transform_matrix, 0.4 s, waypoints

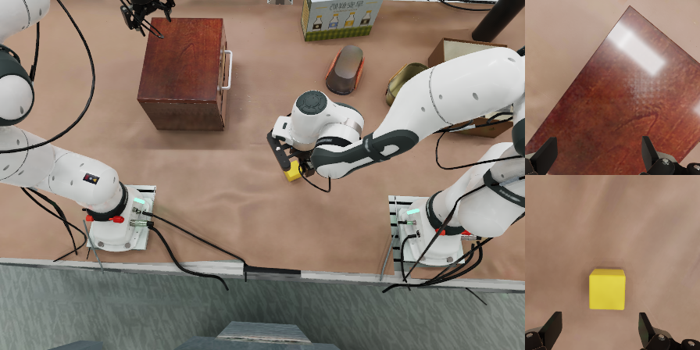R 152 -74 105, -2 -1 -100, 89 45 -2, 82. L 488 382 331, 0 0 -100, 63 -77 0, 88. Camera -248 27 1080, 34 2 -94, 4 -100 0
right matrix: -0.454 0.891 -0.016 0.152 0.891 0.454 -0.005 -0.074 0.002 -0.017 -1.000 0.105; gripper: 0.082
left matrix: 0.773 0.634 -0.002 0.488 0.634 -0.773 -0.001 0.382 -0.002 -0.001 -1.000 0.331; gripper: 0.088

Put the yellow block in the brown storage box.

right matrix: -0.447 0.895 0.000 0.150 0.895 0.447 0.003 -0.063 0.002 0.001 -1.000 0.036
left matrix: 0.774 0.634 -0.001 0.488 0.634 -0.774 -0.001 0.382 -0.001 0.000 -1.000 0.331
